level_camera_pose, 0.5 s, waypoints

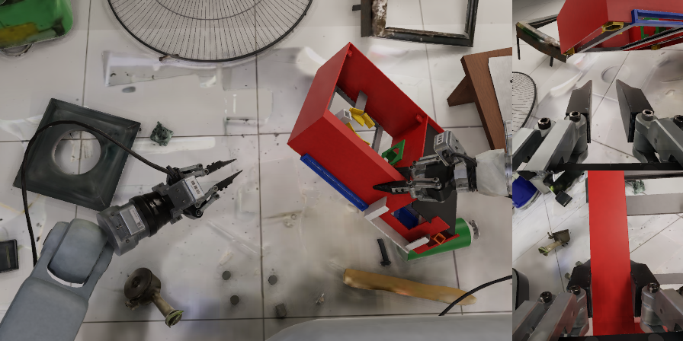R 219 925 265, -88 47 5, 30 47 83, 25. L -38 910 287, 78 30 55, 49 25 -84, 21. Camera 1183, 0 96 30, 100 0 0
R555731316412547505530547583025 L490728322578530555549525416021

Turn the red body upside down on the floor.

R557718321403523512524564573000 L500724320592526529517540410020
